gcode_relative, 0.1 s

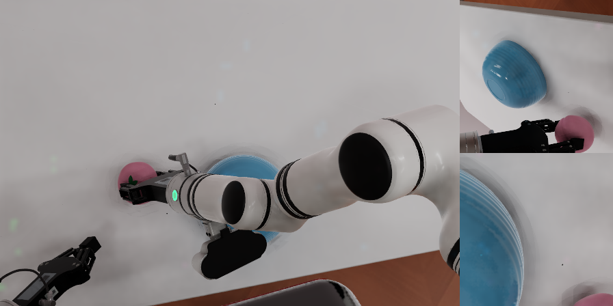R 321 129 50, 32 45 -83, -24 89 39, 47. L 235 206 124, 57 -63 -53, 19 73 -66, 0. Camera 109 36 1068, 22 -4 -97, -18 -98 0

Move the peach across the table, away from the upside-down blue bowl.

T1 G91 G1 X0.1 Y0.1 Z-1.9 A0.1 B0.1 C-0.2 S5.6
